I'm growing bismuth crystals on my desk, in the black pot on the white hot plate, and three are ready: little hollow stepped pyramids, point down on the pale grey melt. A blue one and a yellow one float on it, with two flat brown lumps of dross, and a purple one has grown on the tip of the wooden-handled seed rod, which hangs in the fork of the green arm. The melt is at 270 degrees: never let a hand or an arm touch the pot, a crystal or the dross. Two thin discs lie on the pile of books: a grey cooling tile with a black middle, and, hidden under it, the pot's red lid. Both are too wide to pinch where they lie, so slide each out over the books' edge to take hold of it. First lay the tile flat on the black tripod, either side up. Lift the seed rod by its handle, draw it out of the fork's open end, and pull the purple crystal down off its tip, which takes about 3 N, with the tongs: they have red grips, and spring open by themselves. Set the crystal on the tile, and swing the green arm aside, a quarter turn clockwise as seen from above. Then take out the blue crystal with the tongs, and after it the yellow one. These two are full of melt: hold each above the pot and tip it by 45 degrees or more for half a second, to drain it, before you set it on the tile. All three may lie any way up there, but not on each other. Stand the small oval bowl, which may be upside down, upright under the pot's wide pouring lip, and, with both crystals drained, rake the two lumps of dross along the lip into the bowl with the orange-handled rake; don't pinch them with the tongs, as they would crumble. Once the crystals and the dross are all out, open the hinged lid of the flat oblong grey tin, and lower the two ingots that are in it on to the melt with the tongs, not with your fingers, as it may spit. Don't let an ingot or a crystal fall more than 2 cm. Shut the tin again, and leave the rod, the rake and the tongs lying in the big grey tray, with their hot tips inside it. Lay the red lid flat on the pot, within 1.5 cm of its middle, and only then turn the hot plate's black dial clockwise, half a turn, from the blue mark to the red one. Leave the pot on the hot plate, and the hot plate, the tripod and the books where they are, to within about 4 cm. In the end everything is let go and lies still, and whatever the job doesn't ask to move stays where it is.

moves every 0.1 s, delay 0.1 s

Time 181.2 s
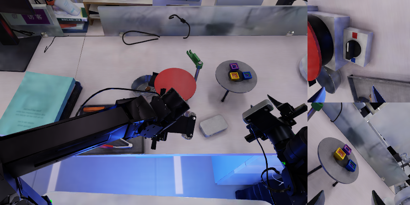C560 R577632329491522597563426522049 L506651324518584551482554418049

L502498501
L502498501
L501498501
hold
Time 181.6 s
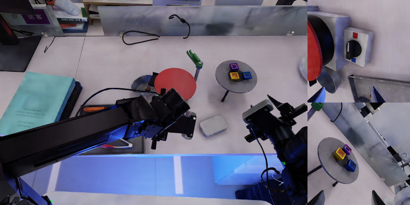C560 R577632329491522597563426522049 L506651324518584551482554418049

hold
hold
hold
hold
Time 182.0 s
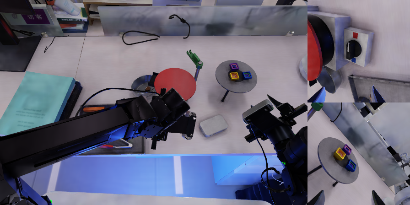C560 R577632329491522597563426522049 L506651324518584551482554418049

hold
hold
hold
hold
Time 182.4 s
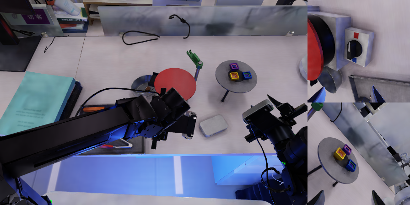C560 R577632329491522597563426522049 L506650324518584552482555418049

done
